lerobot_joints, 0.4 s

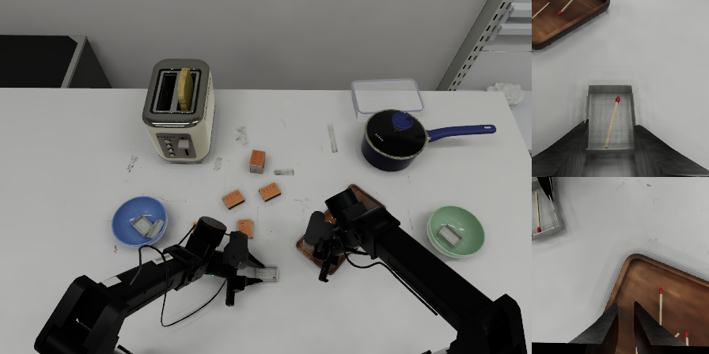R joints 29 95 67 -47 -16 -38, 280 -103 43, 13 37 -92, 94 -35 0, 11. L joints -31 91 40 -3 44 48, 230 36 14, -3 -81 -59, -100 2 2, 33. Camera -14 23 902, 50 0 -87, 0 -100 1
{"right_j1.pos": 29.4, "right_j2.pos": 95.1, "right_j3.pos": 66.6, "right_j4.pos": -46.8, "right_j5.pos": -15.8, "right_j6.pos": -38.0, "right_grip.pos": 13, "left_j1.pos": -31.0, "left_j2.pos": 91.4, "left_j3.pos": 40.5, "left_j4.pos": -3.1, "left_j5.pos": 43.6, "left_j6.pos": 47.9, "left_grip.pos": 38}

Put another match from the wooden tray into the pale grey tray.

{"right_j1.pos": 20.9, "right_j2.pos": 96.1, "right_j3.pos": 70.0, "right_j4.pos": -52.7, "right_j5.pos": -16.5, "right_j6.pos": -46.2, "right_grip.pos": 13, "left_j1.pos": -31.0, "left_j2.pos": 91.4, "left_j3.pos": 40.5, "left_j4.pos": -3.1, "left_j5.pos": 43.6, "left_j6.pos": 47.9, "left_grip.pos": 36}
